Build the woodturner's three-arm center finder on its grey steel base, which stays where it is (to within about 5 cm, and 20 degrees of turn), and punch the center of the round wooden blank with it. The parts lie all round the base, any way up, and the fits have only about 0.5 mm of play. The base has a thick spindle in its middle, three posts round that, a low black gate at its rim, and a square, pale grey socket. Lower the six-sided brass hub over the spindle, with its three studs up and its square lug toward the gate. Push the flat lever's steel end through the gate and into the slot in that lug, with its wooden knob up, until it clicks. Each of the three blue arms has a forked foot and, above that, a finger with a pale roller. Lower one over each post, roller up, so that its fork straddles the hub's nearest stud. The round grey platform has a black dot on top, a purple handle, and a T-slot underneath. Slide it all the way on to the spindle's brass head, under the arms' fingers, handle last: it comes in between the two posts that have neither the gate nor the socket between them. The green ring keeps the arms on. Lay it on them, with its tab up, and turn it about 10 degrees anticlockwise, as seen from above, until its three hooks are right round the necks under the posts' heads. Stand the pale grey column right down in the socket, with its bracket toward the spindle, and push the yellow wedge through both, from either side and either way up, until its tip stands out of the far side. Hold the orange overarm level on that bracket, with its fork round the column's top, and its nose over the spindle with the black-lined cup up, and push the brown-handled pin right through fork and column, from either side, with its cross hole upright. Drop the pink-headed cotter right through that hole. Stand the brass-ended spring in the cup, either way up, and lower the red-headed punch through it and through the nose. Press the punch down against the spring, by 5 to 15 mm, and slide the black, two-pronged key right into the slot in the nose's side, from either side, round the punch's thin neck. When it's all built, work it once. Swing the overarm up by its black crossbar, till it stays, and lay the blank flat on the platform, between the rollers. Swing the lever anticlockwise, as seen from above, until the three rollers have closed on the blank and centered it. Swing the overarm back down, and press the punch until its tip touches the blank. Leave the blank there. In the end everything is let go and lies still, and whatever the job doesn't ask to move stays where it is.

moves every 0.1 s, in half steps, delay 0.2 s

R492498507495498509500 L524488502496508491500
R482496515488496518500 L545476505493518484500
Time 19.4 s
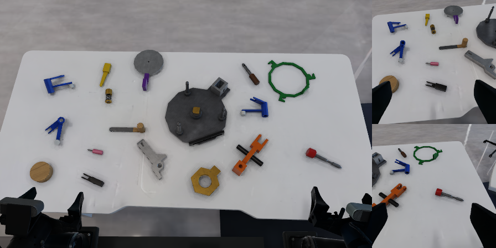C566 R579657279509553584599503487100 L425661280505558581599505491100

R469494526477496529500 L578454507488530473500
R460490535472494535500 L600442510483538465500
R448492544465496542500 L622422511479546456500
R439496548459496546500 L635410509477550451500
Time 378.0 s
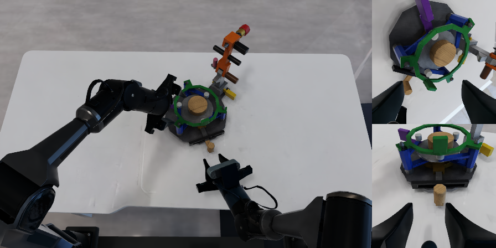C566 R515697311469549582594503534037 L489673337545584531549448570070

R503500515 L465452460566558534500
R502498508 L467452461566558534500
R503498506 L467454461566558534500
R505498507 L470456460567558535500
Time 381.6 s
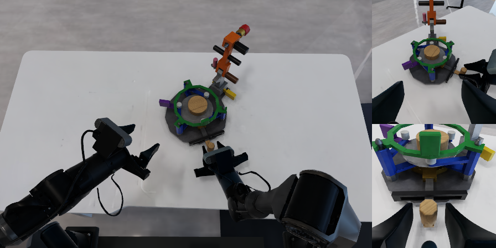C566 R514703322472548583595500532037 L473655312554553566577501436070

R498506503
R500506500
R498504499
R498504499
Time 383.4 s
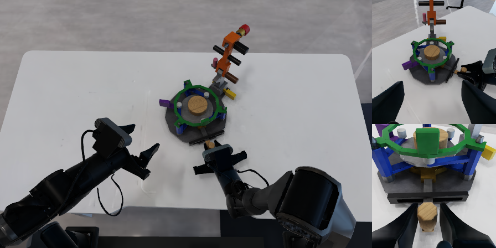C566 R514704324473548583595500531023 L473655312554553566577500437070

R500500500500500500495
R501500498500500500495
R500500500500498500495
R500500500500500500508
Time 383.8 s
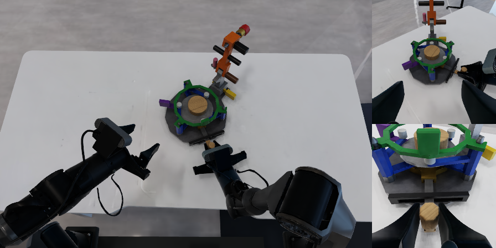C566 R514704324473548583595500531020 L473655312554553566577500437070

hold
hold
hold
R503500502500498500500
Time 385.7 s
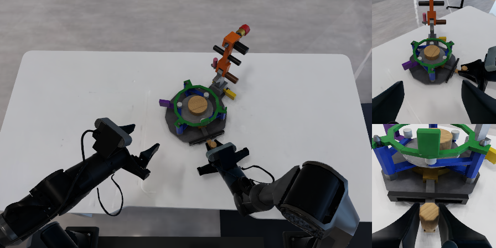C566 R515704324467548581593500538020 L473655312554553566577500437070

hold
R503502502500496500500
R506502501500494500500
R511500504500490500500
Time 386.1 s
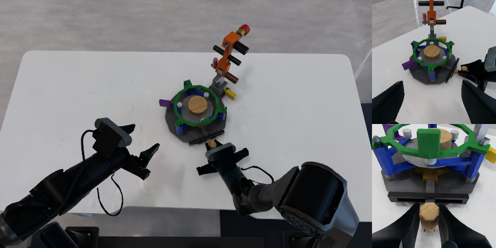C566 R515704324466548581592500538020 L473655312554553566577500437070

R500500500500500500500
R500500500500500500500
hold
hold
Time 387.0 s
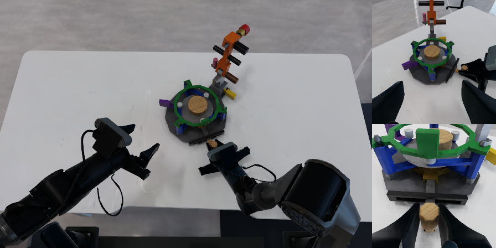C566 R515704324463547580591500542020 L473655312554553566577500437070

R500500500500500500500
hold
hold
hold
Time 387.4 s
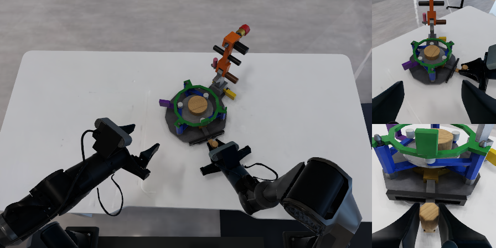C566 R516704325462547579590500543020 L473655312554553566577500437070

hold
R502502501500496500500
R505502503500494500500
R508502502500492500500
R510500506500490500500
R512500507500488500500
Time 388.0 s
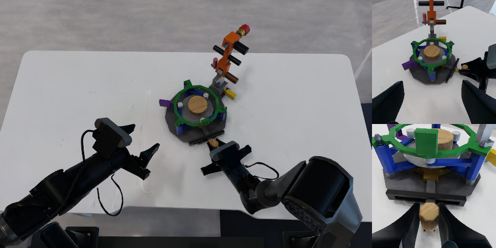C566 R516704325460547578589500546020 L473655312554553566577500437070

R514502508500486500500
R516502509500484500500
R512500507500488500500
R512500507498490499500
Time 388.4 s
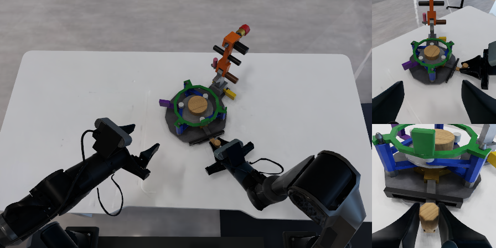C566 R518704326453547575585500553020 L473655312554553566577500437070

R512502507498488499500
R512502507498492499500
R512500507498490499500
R511500509499490497500
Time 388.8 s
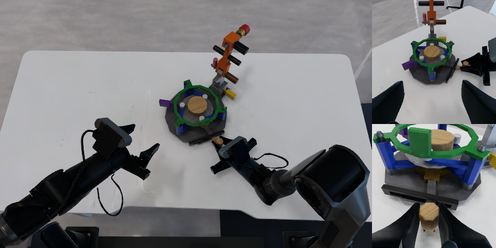C566 R519704327448547571581500559020 L473655312554553566577500437070

R513502510498490499500
R511502509498490499500
R510502508498492499500
R508502507498494499500
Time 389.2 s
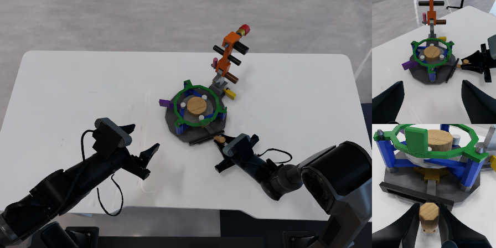C566 R521704328444547568577500564020 L473655312554553566577500437070

R506502506
R506502506498496499500
R505502503
R503502502
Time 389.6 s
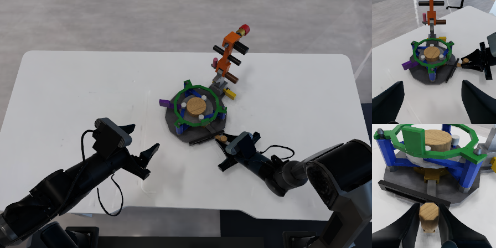C566 R522704329442547566575499566020 L473655312554553566577500437070

R503502502
hold
hold
hold
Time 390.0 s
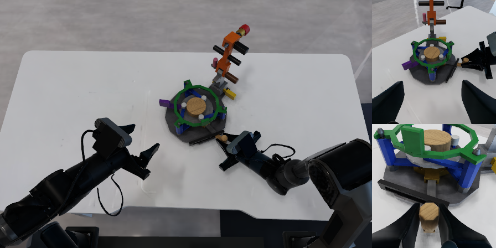C566 R522704329441547565574499567020 L473655312554553566577500437070

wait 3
R503502502500498500500
R505502503
R504502505500496500500
R503502504
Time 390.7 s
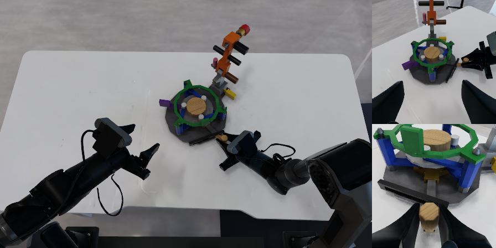C566 R522704329440547565573500568020 L473655312554553566577500437070

R503502504
R504502505501496498500
R503502504
R504502505
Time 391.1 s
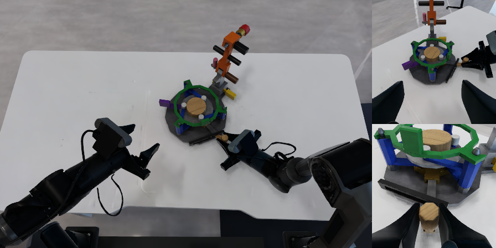C566 R522704329439547563572501569020 L473655312554553566577500437070

R503502502
R503502502
R503502504
R503502504
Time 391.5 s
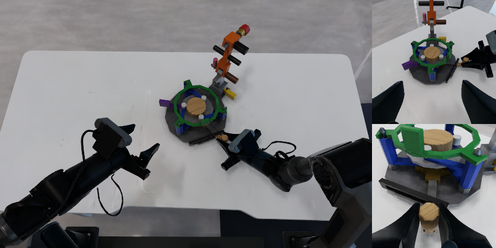C566 R522704329438548562571500570020 L473655312554553566577500437070

R503502502
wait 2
R500500500500500500516
R498498499502498501516
R495498497499498502508
R490498492
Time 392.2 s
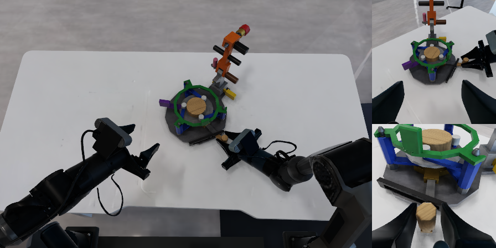C566 R524704330439548563572499570035 L473655312554553566577500437070

R497492485
R503486479
R518474464
R532464451
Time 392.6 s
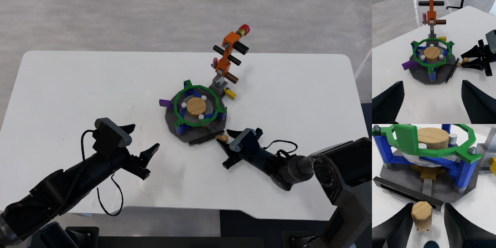C566 R524704330439548563571499570035 L473655312554553566577500437070

R535448467503496506500
R531434490509496509500
R516416537519490511500
R501404572526486510500
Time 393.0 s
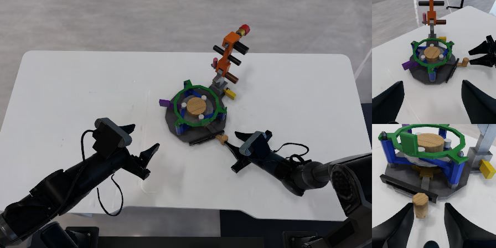C566 R531697327439545565572497569035 L473655312554553566577500437070

R500396594530484508500
R505392599532484504500
R513400587530484499500
R518406579528486495500
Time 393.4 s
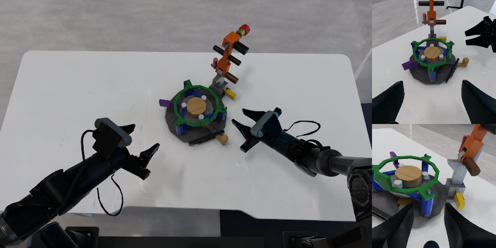C566 R534682344434532568568487572035 L473655312554553566577500437070

R520422566522488494500
R521436557517490491500
R507458545511492492500
R495474538506494494500
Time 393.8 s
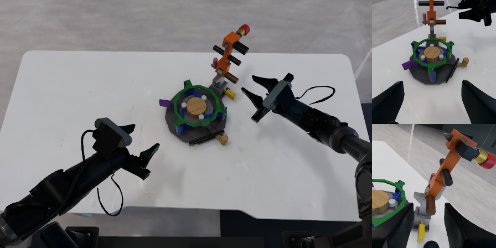C566 R540667358433523570564471571035 L473655312554553566577500437070

R478492527
R469504519
R467506507496494503500
R470504497495494504500
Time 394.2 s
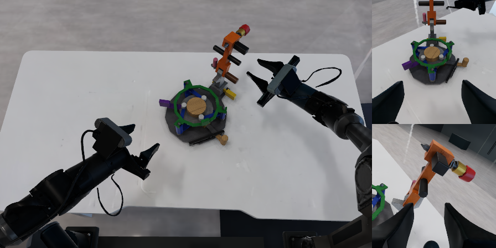C566 R542664366434524571562465570035 L473655312554553566577500437070

R476498494497496505500
R479498493497496505500
R478498490497496505500
R478498490498496503500
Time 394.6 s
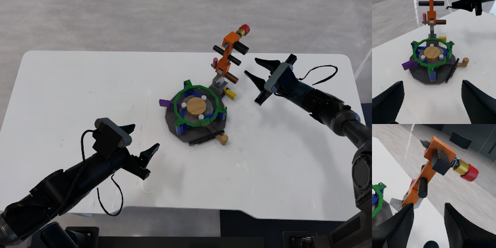C566 R541665367433524571562465570035 L473655312554553566577500437070

R482498492498496503500
R490498494
R496500495
R497498496
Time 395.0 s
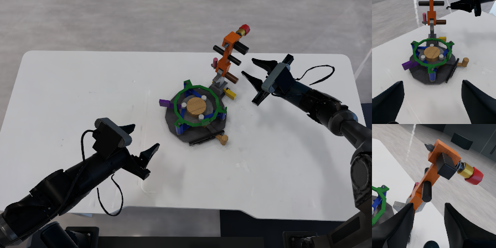C566 R538665366432524569561467572035 L473655312554553566577500437070

R497498496
R497500496
hold
hold
R498496499
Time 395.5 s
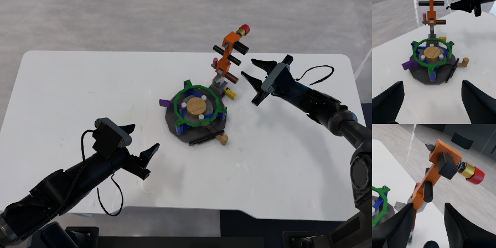C566 R538665366432524569562468572035 L473655312554553566577500437070

R498496499
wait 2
R490498506
R479500513
R473502524
R473508533
R481514535
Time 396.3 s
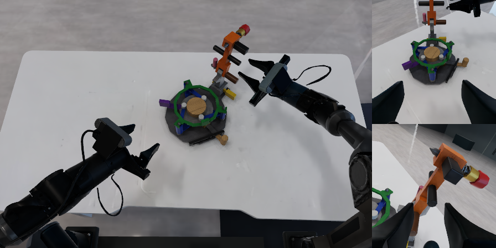C566 R534664366430522568560468573035 L473655312554553566577500437070

R484518532
R491516529
R493512526
R497510521
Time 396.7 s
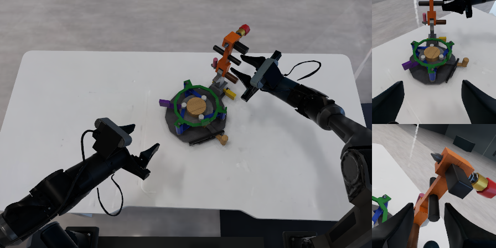C566 R530665370430522568561468573035 L473655312554553566577500437070

R499510518
R504510514
R505510512
R506510510
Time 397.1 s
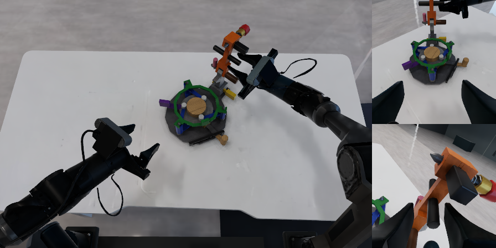C566 R529666371430522568561468573035 L473655312554553566577500437070

R506510510
R506508510
R504508509
R503504506
hold
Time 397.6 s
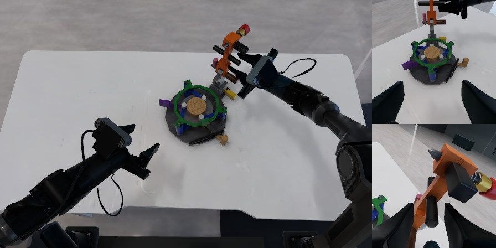C566 R530667372431523569561468572035 L473655312554553566577500437070

hold
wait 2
R500500500499498502495
R500500500499498502495
R500500500500500500495
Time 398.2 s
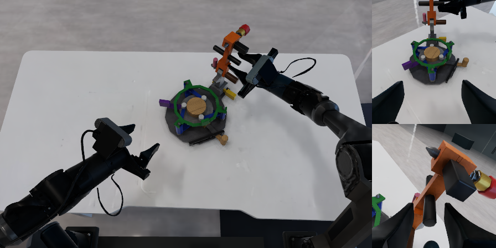C566 R530667373432524569561467572033 L473655312554553566577500437070

R499500497500498500495
R499500497500498500495
R499500497500500500495
R497498496499500502495
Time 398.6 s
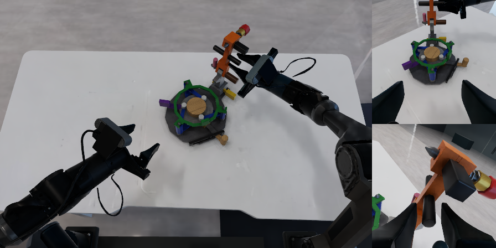C566 R530667373431524569561467572026 L473655312554553566577500437070

R499498497499500502495
R501500498499500502495
R501500498500500500495
R498498499500500500495
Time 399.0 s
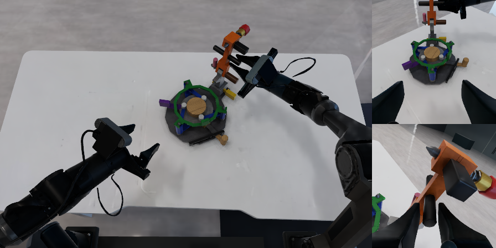C566 R530667373431524569561468572019 L473655312554553566577500437070

R498500499500500500495
R499500497500500500495
R501500498500500500495
R501500498500500500495
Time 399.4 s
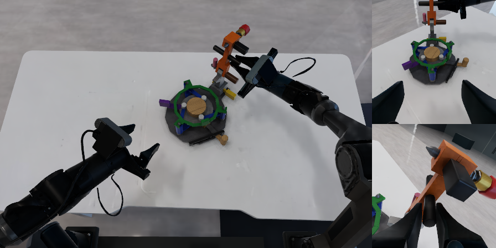C566 R530667373431524569561468572015 L473655312554553566577500437070

R500500500500500500508
hold
hold
hold
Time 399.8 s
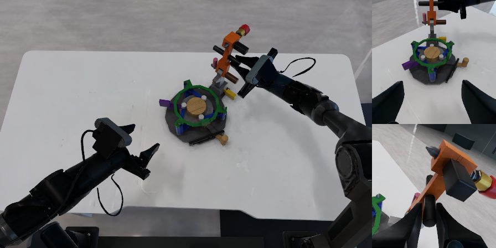C566 R530667373431524569561468572015 L473655312554553566577500437070

R499500497
R497500496
R493498492
R491498488
R484498480
R475500475
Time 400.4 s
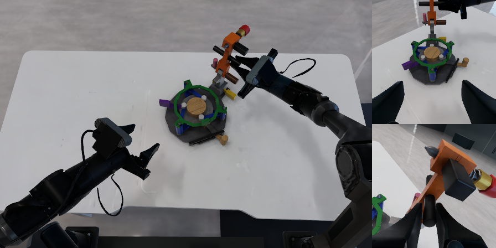C566 R530667372432524569562469572015 L473655312554553566577500437070

R469504469
R470508467
R470514467
R473520471
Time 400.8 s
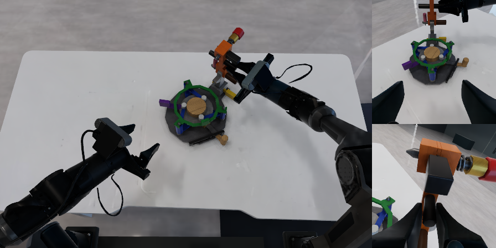C566 R525667367431523568561469573015 L473655312554553566577500437070

R477524476
R481524480
R484520487
R487520490505504503500
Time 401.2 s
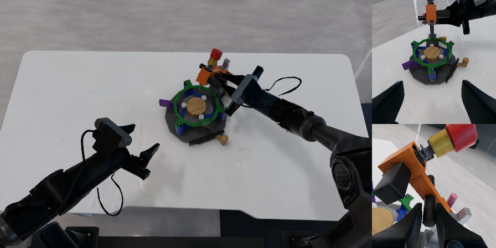C566 R519673360430526567559469574015 L473655312554553566577500437070

R490522494504502505500
R491520495504500505500
R493508501504500505500
R494502503507500504500
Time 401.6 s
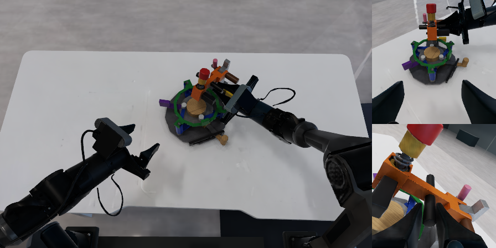C566 R518680357431527567560469574015 L473655312554553566577500437070

R494502503507500504500
R495500502507500504500
R496500503506500506500
R495500504504500505500
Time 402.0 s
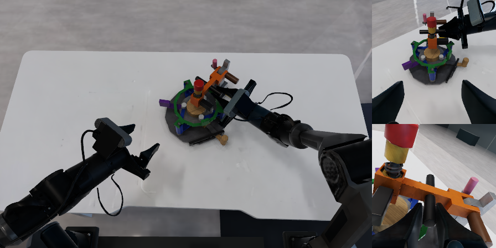C566 R517683357431527567560469574015 L473655312554553566577500437070

R495498504504500505500
R495498504505500503500
R498498503
R498500503
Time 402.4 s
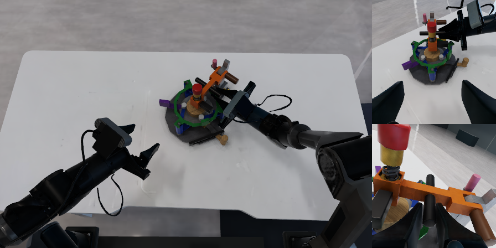C566 R517684357431526568560469573015 L473655312554553566577500437070

R498498503
R499498506
R498498503
R498498503
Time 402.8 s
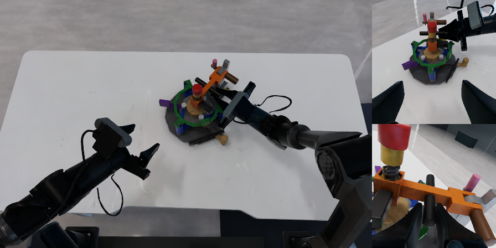C566 R517684357431525568560468573015 L473655312554553566577500437070

R498498503
R498498503
R498498503
hold
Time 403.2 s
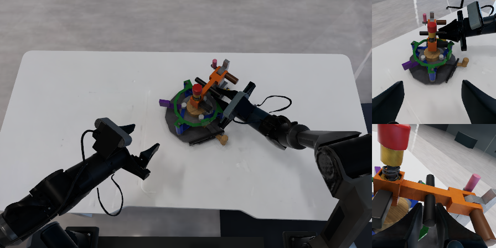C566 R517684357431524568561468573015 L473655312554553566577500437070

hold
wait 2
R500498500500500500516
R500500500500498500516
R501502498500498500509
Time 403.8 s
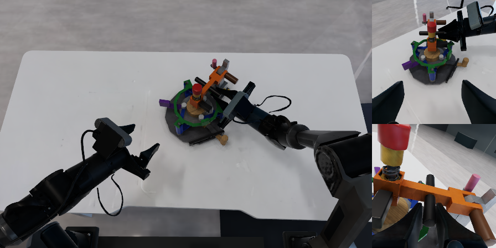C566 R517684357431524568561468573022 L473655312554553566577500437070

R500504496
R502502492
R507502488
R516498479
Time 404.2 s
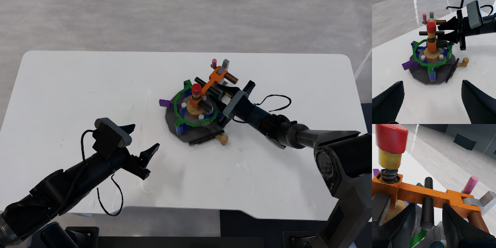C566 R517683358431523568561468573031 L473655312554553566577500437070

R527496472
R537488463
R540482461
R537482463
R532484467
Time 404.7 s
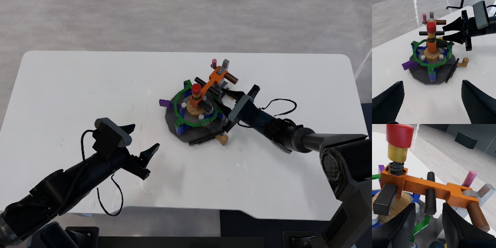C566 R521683353431524568561468573031 L473655312554553566577500437070

R519488478
R510492487
R505494491
R504496493
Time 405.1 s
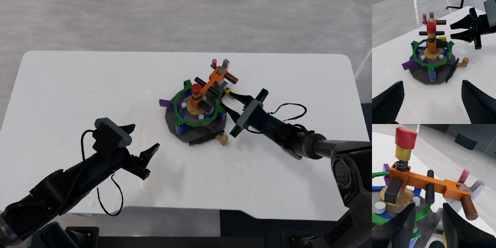C566 R524681350430524568560467573031 L473655312554553566577500437070

R504496493
R505496496
R502498497
hold
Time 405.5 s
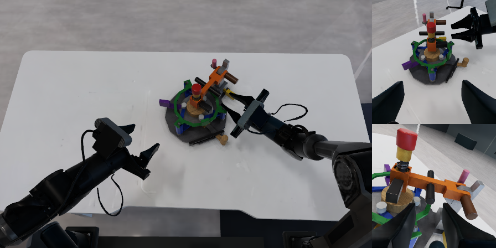C566 R525681349430524568560468573031 L473655312554553566577500437070

hold
hold
hold
R512494486 L510492515499498502460
R525488475498502499500 L521482528495498504460
